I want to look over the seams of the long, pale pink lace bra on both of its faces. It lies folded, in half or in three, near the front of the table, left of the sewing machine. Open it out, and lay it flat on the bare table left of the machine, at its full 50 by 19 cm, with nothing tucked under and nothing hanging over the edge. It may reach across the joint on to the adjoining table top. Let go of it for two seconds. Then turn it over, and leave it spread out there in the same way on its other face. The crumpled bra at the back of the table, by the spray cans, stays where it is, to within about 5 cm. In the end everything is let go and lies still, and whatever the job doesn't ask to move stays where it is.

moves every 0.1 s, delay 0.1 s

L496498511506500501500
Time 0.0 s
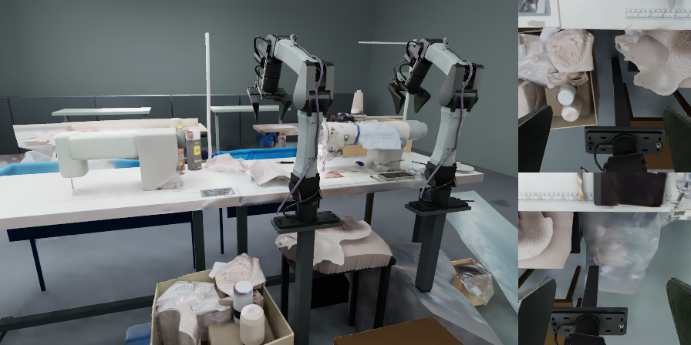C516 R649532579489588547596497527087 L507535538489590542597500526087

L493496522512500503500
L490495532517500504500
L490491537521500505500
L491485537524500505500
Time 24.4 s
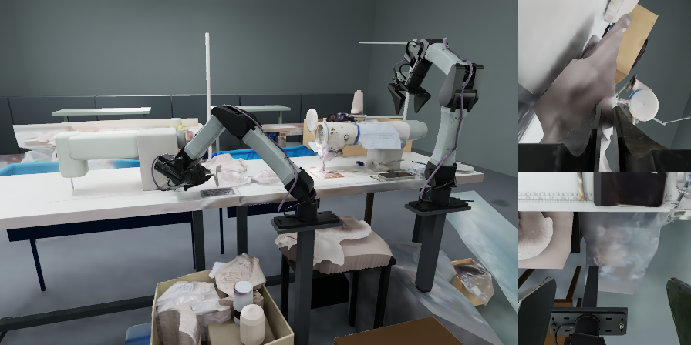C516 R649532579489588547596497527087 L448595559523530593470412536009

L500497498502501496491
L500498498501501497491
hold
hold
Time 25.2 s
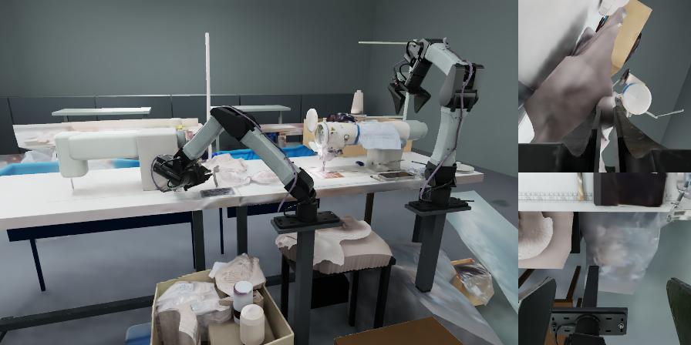C516 R649532579489588547596497527087 L449593558525527593466412535009

L496504499500500502491
L493508497500501504491
L491511495500502505491
L491512493499502506491
L496509494499502504535
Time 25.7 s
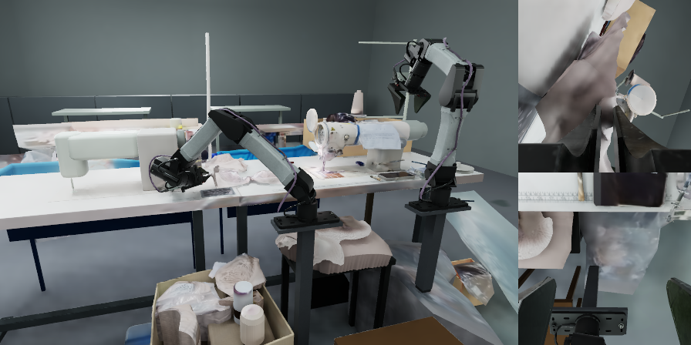C516 R649532579489588547596497527087 L446595558525527593470411534009

L500507496499501503535
L503506498498501501528
L502504499
L502504499
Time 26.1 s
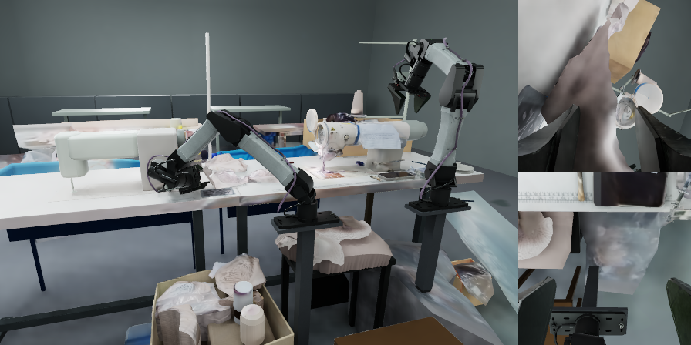C516 R649532579489588547596497527087 L445596557526528593474410534043

L501504499
L501503500
L492501487499493500500
L484499475499487500500
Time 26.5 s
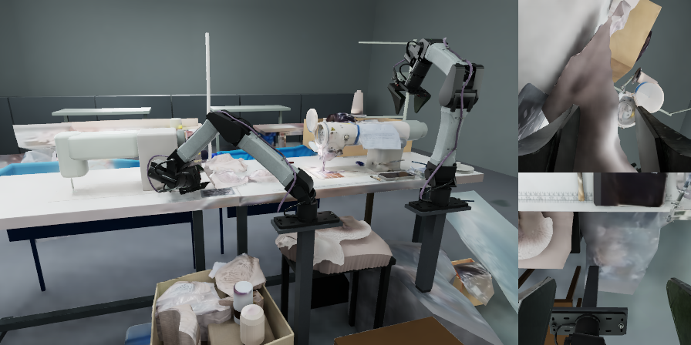C516 R649532579489588547596497527087 L445596557526528592473410534043

L481497470499485500500
L474494464497480499500
L471491462496477500500
L479491473496481500500
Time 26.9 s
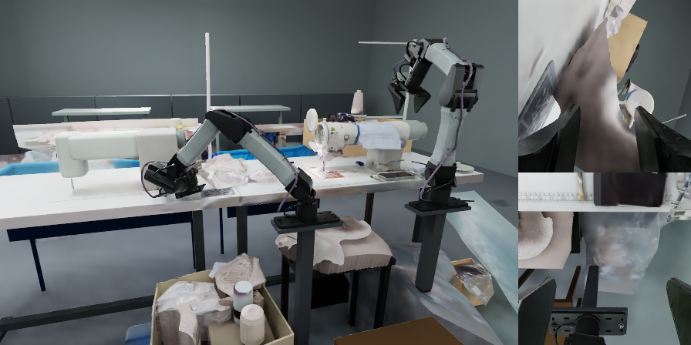C516 R649532579489588547596497527087 L441596548514525596469409529043

L483485481497488509500
L488478489498495517500
L495470492498499524505
L498462492499501530505
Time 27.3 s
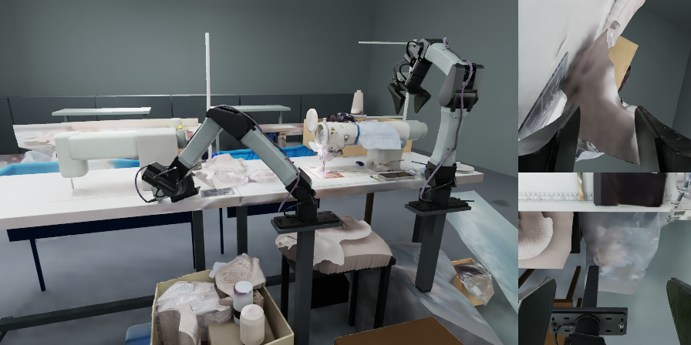C516 R649532579489588547596497527087 L437596541504528596468409528044

L500459492499503533506
L501460492499503533500
L503464491499503532500
L505467491499503530500
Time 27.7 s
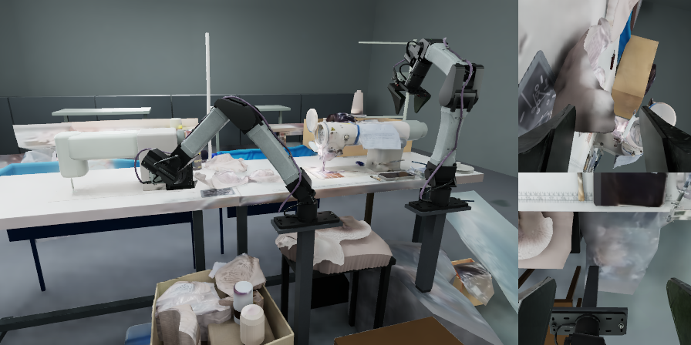C516 R649532579489588547596497527087 L437587539499528596494404528050

L505467491499503530505
L505466491499503531505
L506465491499503531506
L506464491499503531500
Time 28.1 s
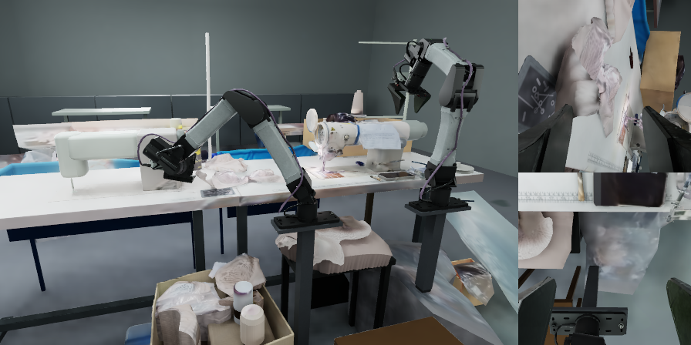C516 R649532579489588547596497527087 L438580537497527596520406527055

L506464491499504531505
L508465491499504531500
L518460495496504529505
L529453499494505528500
